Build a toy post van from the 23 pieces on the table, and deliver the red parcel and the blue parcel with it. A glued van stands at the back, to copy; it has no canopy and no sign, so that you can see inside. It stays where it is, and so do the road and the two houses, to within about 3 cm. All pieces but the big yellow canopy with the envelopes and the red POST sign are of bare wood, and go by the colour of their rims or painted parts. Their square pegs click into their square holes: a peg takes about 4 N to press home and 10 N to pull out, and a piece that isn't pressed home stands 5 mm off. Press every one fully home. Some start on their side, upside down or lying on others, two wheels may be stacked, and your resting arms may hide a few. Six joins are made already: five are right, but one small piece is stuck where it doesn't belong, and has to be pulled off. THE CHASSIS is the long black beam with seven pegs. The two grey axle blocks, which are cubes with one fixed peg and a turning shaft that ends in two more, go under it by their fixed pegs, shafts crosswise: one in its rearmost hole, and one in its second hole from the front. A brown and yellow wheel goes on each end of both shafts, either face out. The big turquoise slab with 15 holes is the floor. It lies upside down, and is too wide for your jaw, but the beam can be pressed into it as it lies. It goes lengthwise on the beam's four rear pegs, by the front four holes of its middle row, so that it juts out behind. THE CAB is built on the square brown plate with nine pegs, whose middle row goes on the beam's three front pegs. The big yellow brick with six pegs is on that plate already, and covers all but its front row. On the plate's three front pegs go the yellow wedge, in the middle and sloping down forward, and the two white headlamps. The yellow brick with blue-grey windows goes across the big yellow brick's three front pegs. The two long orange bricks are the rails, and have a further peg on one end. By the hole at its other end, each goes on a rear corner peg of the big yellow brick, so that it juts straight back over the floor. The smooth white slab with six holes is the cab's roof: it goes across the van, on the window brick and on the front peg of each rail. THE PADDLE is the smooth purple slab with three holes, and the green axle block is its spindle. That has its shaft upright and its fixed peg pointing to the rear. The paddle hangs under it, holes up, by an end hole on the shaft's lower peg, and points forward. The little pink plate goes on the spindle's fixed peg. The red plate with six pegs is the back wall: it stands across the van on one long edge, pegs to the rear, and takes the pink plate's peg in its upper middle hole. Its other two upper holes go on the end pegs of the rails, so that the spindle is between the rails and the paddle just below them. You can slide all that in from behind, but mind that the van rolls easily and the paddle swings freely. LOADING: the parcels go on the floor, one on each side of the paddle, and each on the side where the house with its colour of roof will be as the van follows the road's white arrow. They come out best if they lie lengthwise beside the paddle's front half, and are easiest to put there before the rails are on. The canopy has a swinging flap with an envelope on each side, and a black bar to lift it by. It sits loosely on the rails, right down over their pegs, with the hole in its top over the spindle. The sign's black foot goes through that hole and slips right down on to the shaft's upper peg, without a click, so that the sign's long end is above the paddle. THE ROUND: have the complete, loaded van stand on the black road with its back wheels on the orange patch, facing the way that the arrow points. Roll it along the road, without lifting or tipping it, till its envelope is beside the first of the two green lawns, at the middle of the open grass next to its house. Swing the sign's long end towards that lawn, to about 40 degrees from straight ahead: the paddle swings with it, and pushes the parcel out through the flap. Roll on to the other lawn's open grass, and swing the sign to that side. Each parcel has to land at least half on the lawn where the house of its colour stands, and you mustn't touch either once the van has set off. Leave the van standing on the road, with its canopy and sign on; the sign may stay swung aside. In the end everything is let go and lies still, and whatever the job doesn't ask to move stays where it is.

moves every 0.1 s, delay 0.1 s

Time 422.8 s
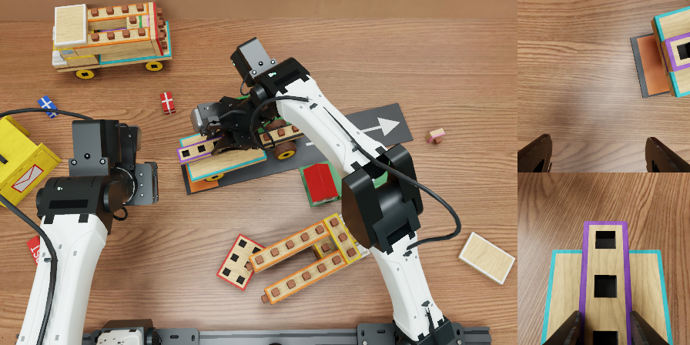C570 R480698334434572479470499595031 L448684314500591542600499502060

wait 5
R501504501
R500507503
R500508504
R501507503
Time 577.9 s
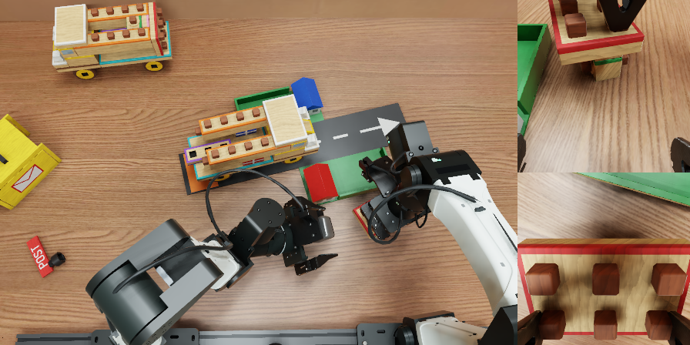C570 R565702299501600499588500548077 L539711294589542518520499402092

hold
hold
hold
R500500499
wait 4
R499500500
R499501499
R500502499
R500502500
R500501500
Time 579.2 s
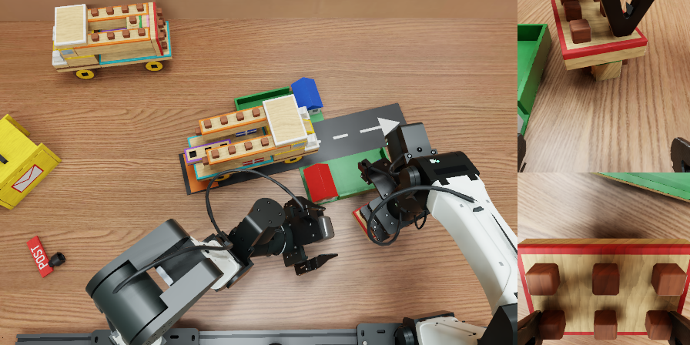C570 R565703299501600498587500548077 L539711294589542518520499402092

R500501500
R500502500
R500503499500500499490
R500503499
R500503499
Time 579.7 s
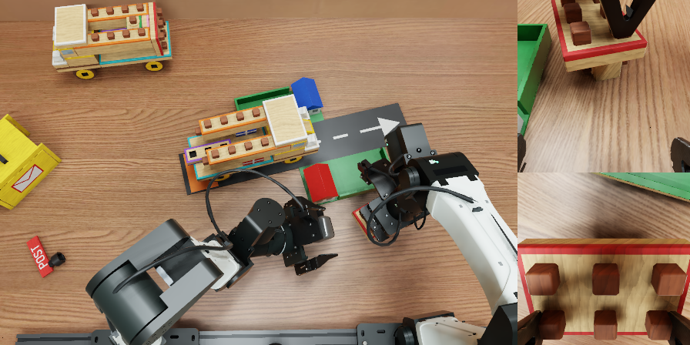C570 R565703299501600499587499549077 L539711294589542518520499402092

R501503499
R500503499
R500503499
R500503499
R500503499
R500503499
R500503499
R500503499
R500503499
R500503499
R500503499
R500500499
R500497500
R500494500
R500490500
R502488501
R504487503
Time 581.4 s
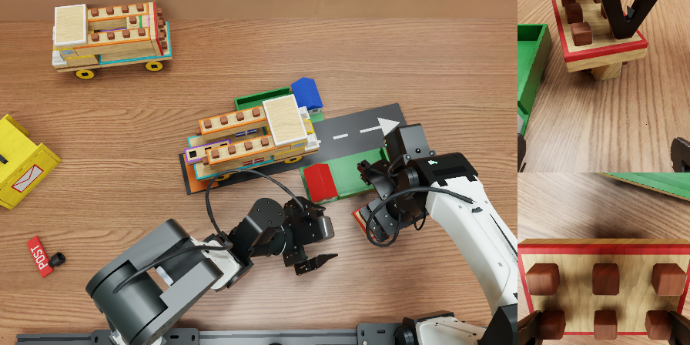C570 R565703298502600497587500548077 L539711294589542518520499402092

R506485507
R507483510503500501490
R507484511504499501490
R503488509504499501490
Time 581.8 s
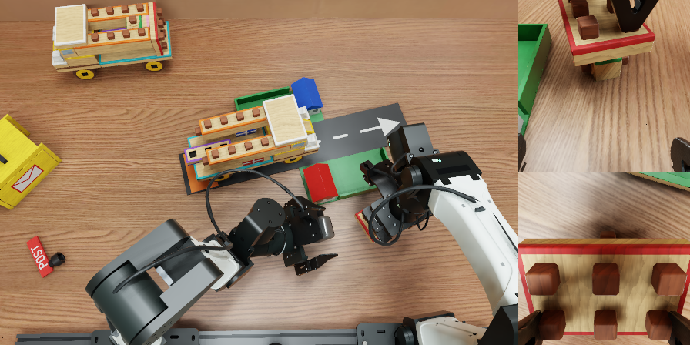C570 R566702298502600497588500548077 L539711294589542518520499402092

R501491507503499501490
R498494507503499501490
R497496505
R496496505
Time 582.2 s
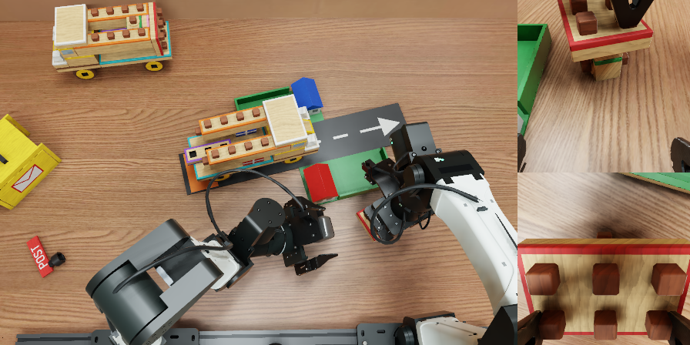C570 R566702298502600497588500548077 L539711294589542518520499402092

R498496504
R498496503
R499496503
R499496503
R499496503
R499496503
R499496503
R499496503
R499496503
R499496503
R499497502
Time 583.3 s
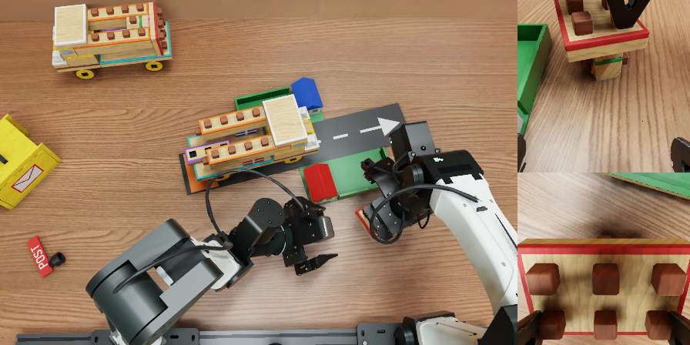C570 R566702299501600498588500548077 L539711294589542518520499402092

R499498501
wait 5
R498500500
R496500500
R497502499
R498503500
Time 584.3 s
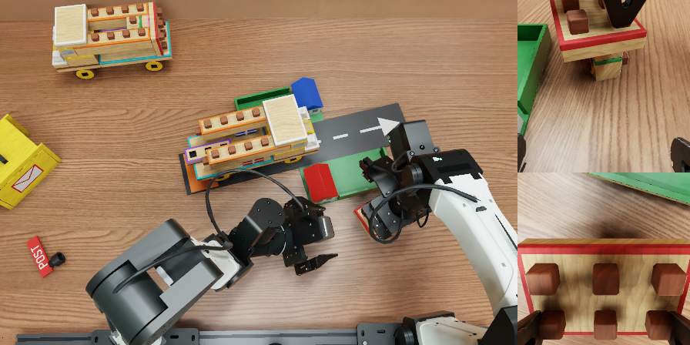C570 R565702299501600499587500549077 L539711294589542518520499402092

R499503500
R500503500
R500503500
R500503500
R500503500
R500503499
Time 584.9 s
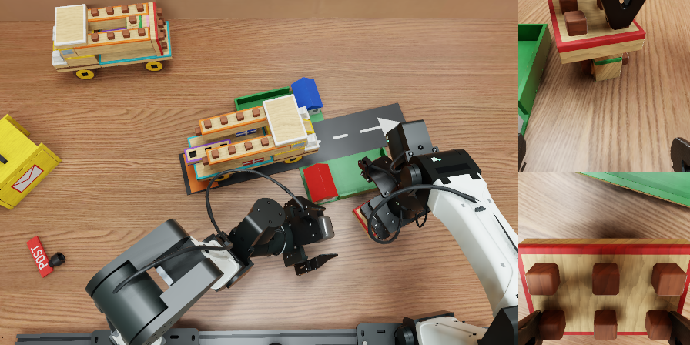C570 R565702300501600500587499549077 L539711294589542518520499402092

R500503498
R500503497
R501503497
R501503497
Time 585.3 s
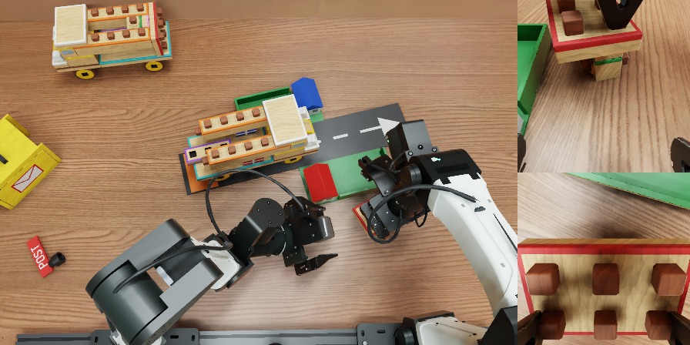C570 R565702300501600500588499548077 L539711294589542518520499402092

R501503497
R501502497
R501501498
hold
hold
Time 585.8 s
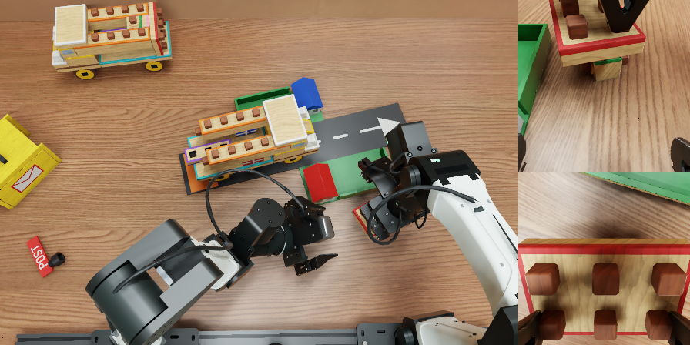C570 R565702299501600499588500548077 L539711294589542518520499402092

hold
R500501500
R500502500
R500503500
R500503500
R500503500
R500503500
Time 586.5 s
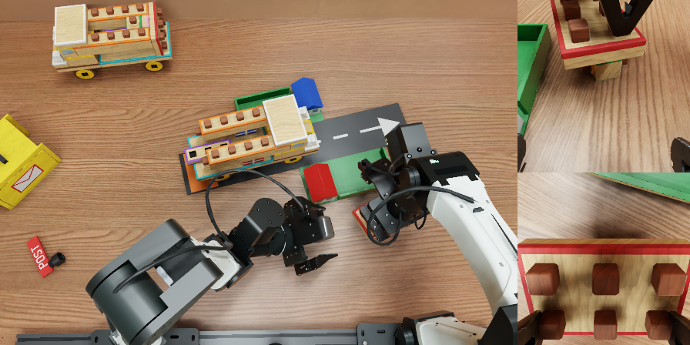C570 R565703299501600499588500548077 L539711294589542518520499402092

R500503499
R500504499499500499490
R500503499
R500503499
R500503499
R500503499
R500503499
R500503499
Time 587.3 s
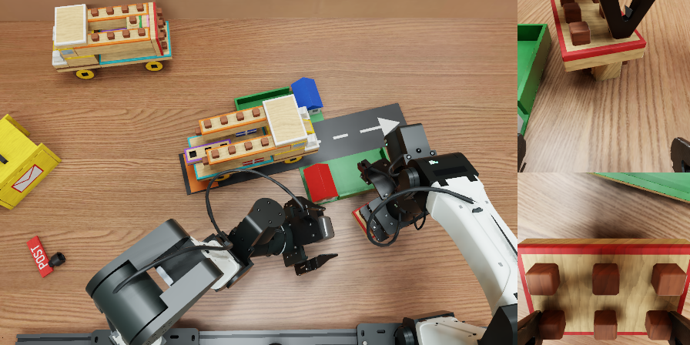C570 R565703299501600499587499548077 L539711294589542518520499402092

R501503499
R501503499
R501503499
R501503499
R501503499
R500503499
R500503499
R500503499
R500504500500500500490
R500507499
R500510498499500500490
R501512497
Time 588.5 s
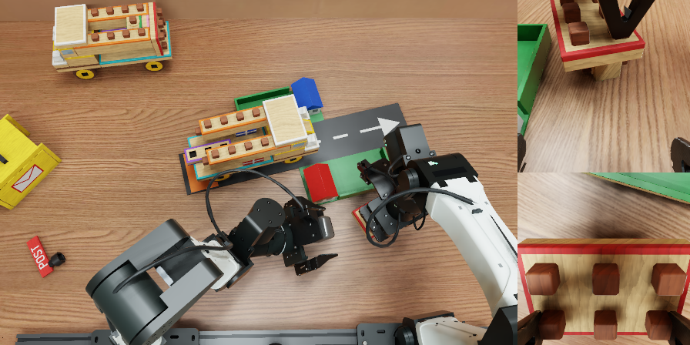C570 R565704299502600500588498548077 L539711294589542518520499402092

R501513495496500500490
R501515494495500500490
R501514494495500500490
R501513495496500500490
R501513495496500500490
R501513495496500500490
R501513495496500500490
R501513495496500500490
R501513495496500500490
R501513494496500500490
R500512495496500500490
R501512495496500500490
R501513495496500500490
R501513495496500500490
R501513495496500500490
R500506497498500500490
R500500500500500500490
R500502500
R500504500498500500490
R501510497496500500490
R501517494494500500490
R502522490492500499490
R502525487491499499490
R502524487491500499490
R502523488492500499490
R502523488492500499490
R502523488492500499490
R502523488492499499490
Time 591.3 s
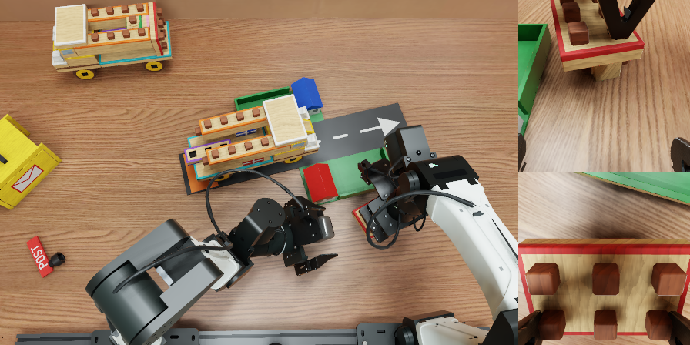C570 R565704299502600501588498547077 L539711294589542518520499402092

R501518492494499499490
R501513496496499500490
R500509498497499500490
R500506500499499501490
R500507499
R500508498
R500510498497499500490
R500510498497499500490
R500510498497499500490
R500509498
R500509498
R500509498
R500509498
R500509498
R500509498
R500510498497499500490
R500510498497499500490
R500505499498500500490
R500500500500500500490
R500502500499500500490
R500504499498499500490
R501511496495499500490
R501519492493499500490
R502525487491499499490
R502529484489499499490
R502528485490499499490
R502528485490499499490
R502528485490499499490
R502528485490499499490
R502527485490499499490
R502521489492499500490
R501514494495499500490
R500510497497499500490
R499506501499499501490
R500508499
R500508498
R500509498497499500490
R500510498497499500490
R500510498497499500490
R500509498
R500509498
R500509498
R500509498497499500490
R500509498497499500490
R500509498
R500509498497499500490
R500509498497499500490
R500505499499500500490
R500500500500500500490
R500502500499500500490
R500504499498499500490
R501512495495499500490
R501521491492499500490
R503528485489499499490
R503533480488499499490
R502532482488499499490
R503532482488499499490
R503532482488499499490
R503532482488499499490
R502532482488499499490
R501524487491499499490
R501516493494499500490
R500511496496499500490
R500506500499499501490
R500508499
R500509498
R500510497497499500490
R500510497497499500490
R500510498497499500490
R500510498497499500490
R500510498497499500490
R500510498497499500490
R500510498497499500490
R500510498497499500490
R500509498497499500490
R500509498497499500490
R500509498497499500490
R500505499498500500490
R500500500500500500490
R500498500
R500495500
R500488500
R500481500
R500472503
R499464509504500500490
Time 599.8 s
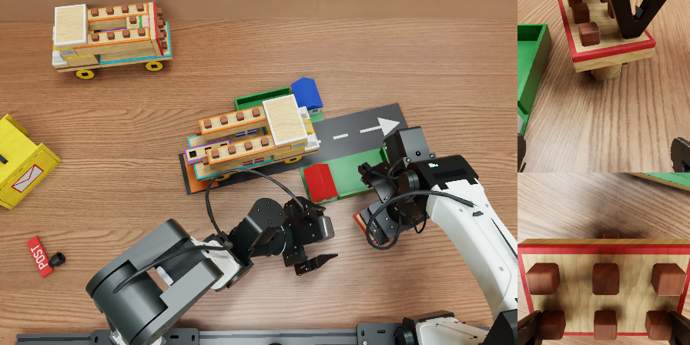C570 R565702297502600497588499547077 L539711294589542518520499402092

R498466511506500501490
R498471510506500501490
R499477508505500501490
R499480508505500501490
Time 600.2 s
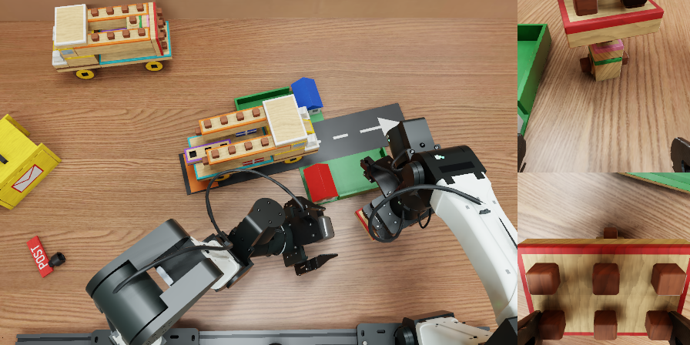C570 R565697298502600497588499547077 L539711294589542518520499402092

R499482508505500501490
R499483507505500501490
R499484507505500501490
R499484507505500501490
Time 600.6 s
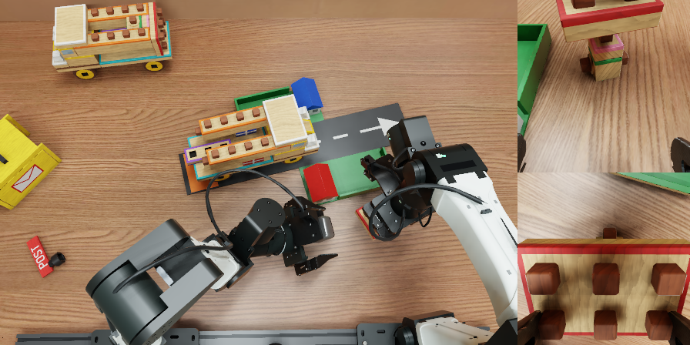C570 R565696298502600497588499547077 L539711294589542518520499402092

R499487506505500501490
R500491504503500500490
R500495501
hold
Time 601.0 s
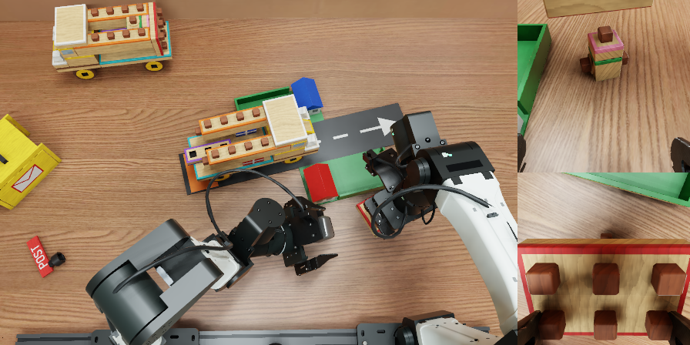C570 R564693300502600501588498547077 L539711294589542518520499402092

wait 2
R501508502501500501490
R502514504
R502516502
R503521496497499500490
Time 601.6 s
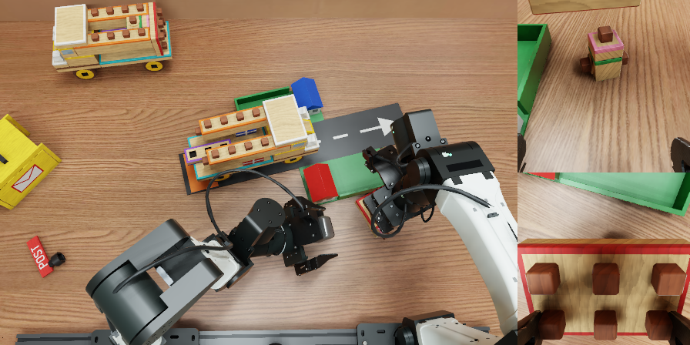C570 R564693301501600504588497547077 L539711294589542518520499402092

R503522495496499500490
R504522495496499500490
R504522495496499500490
R503520494495499500490
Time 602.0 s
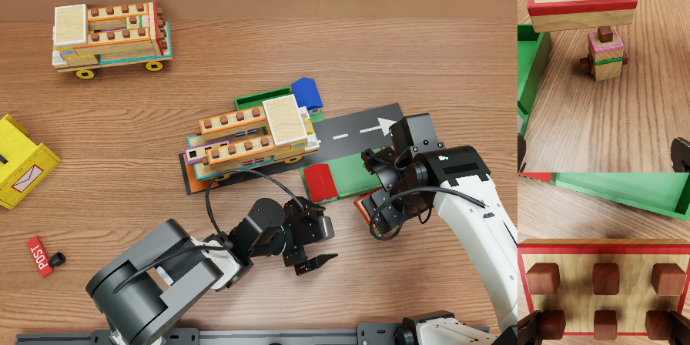C570 R564696302501600505588497547077 L539711294589542518520499402092

R503520494495499500490
R503521494495499500490
R503519494495499500490
R503518493495499500490
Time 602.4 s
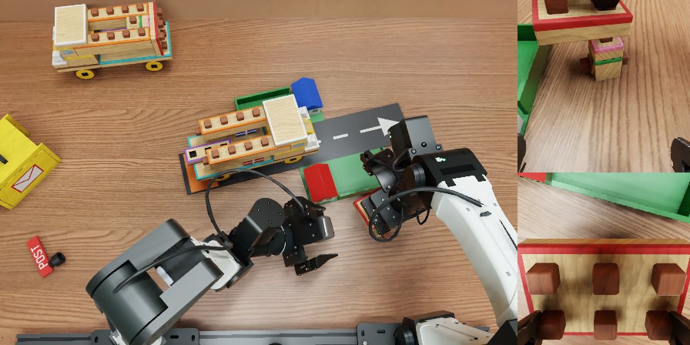C570 R564699302501600504588497548077 L539711294589542518520499402092

R502516494496499500490
R502516493496500500490
R502514493495500500490
R503513493495500500490
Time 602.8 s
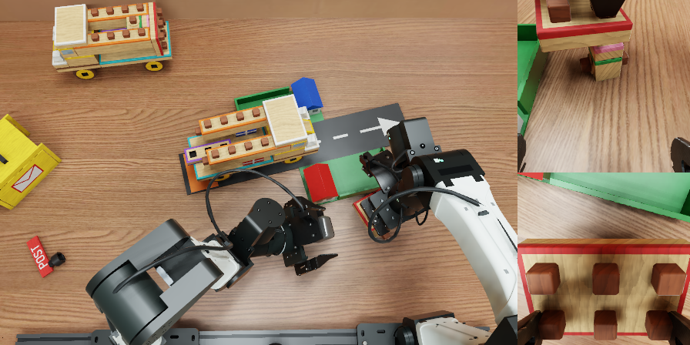C570 R564700302501600504588497548077 L539711294589542518520499402092

R502513494496499500490
R502513494496499500490
R502510495496499500490
R501506497
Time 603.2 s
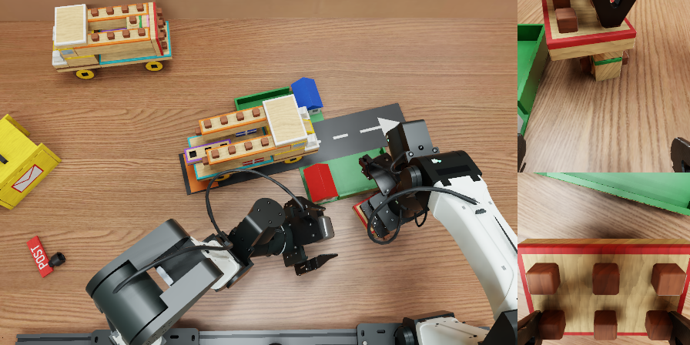C570 R565702300502600501588498548077 L539711294589542518520499402092

R500503499
hold
hold
hold
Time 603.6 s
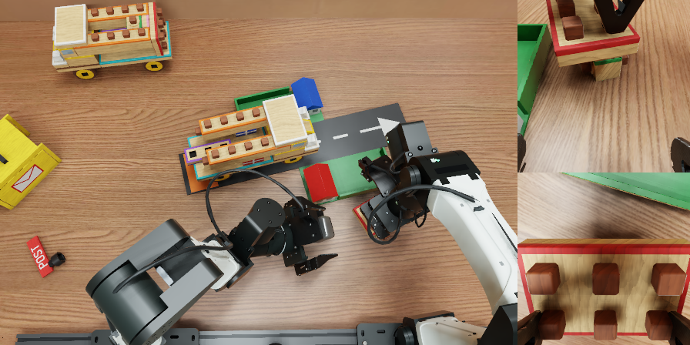C570 R565703300501600500587499549077 L539711294589542518520499402092

hold
R501500497499501500490
R501501494497501500490
R501500495
R501500496
R501499497
R500499497
R500499497
R500499497
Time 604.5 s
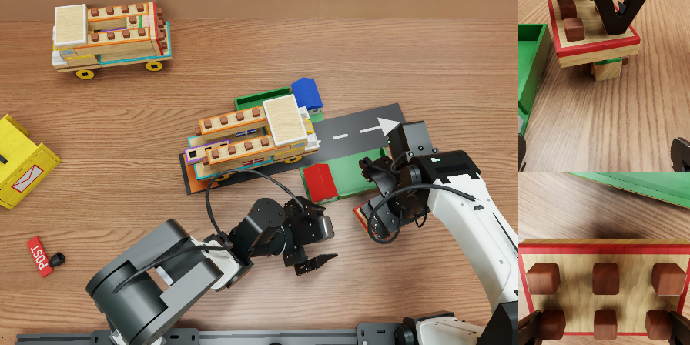C570 R565703300501600499588500548077 L539711294589542518520499402092

R500499498
hold
hold
hold
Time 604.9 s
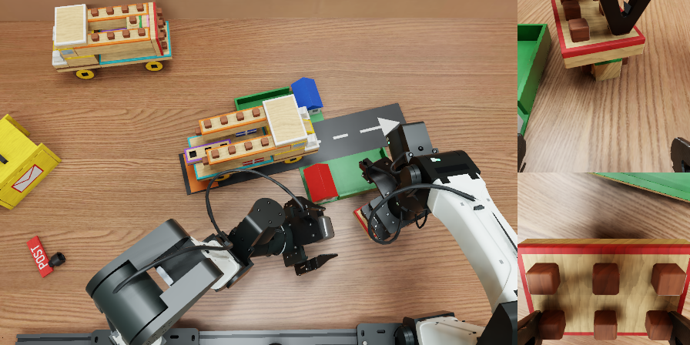C570 R565703299501600498588500548077 L539711294589542518520499402092

hold
R498499503502500500490
R497499505503499500490
R498499504
R499499503
R499499503
R499499503
R499499503
R499499503
R499499502
hold
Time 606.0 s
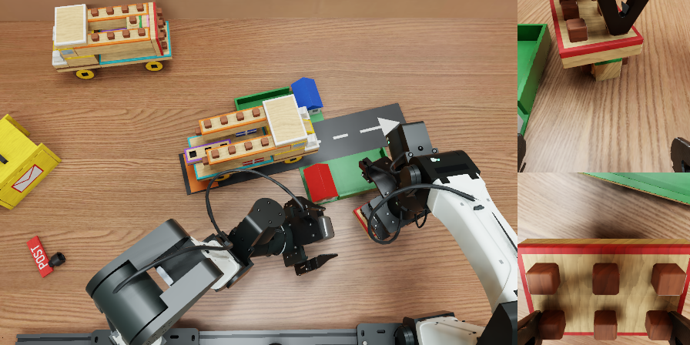C570 R565703300501600499588500548077 L539711294589542518520499402092

hold
hold
hold
R501500499500501500490
R501500497499501500490
R501500497
R501501497
R501501497
R501501497
R501501497
R501501497
R501500498
R501500498
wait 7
R501500499
hold
hold
hold
hold
hold
R501502500
R501503500
R501503501
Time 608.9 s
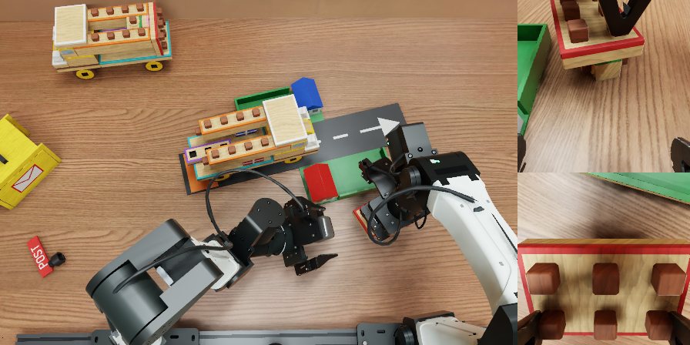C570 R565703299501600499588500548077 L539711294589542518520499402092

R501503501
R501504500499499499490
R501505499
R501505499
R500505499
R500505499
R500505499
R500505499
R500505499
R500505499
R500505499
R501505499
R501505499
R500505499
R500505499
R500505499
R501501499
R501497498
R500497501500500500490
R500498504
R500498504
R500498504
R500498503
R500498503
R500498503
R500498503
R500498504
R499498504
R499498504
R500498503
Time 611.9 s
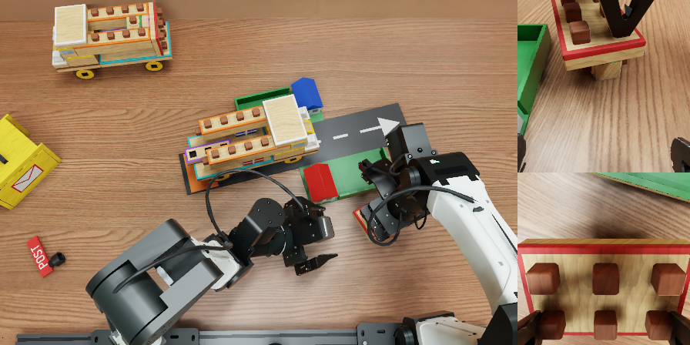C570 R565703299501600499588500548077 L539711294589542518520499402092

R500498503
R500498502
R500498502
R500498502
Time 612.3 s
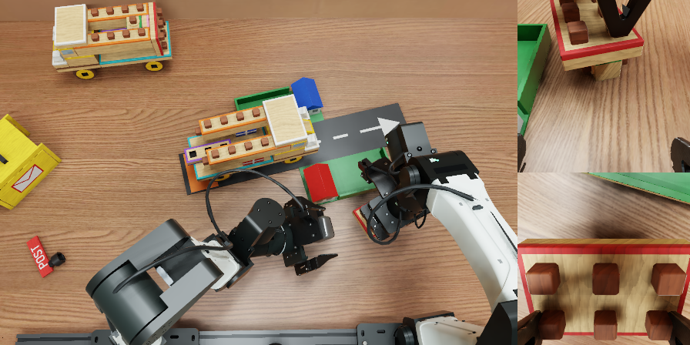C570 R565703299501600499588500548077 L539711294589542518520499402092

R500498502
R500499502
R500500502
R500501501
hold
R501503500
R501504500
R500505499
R500506499
R500505498
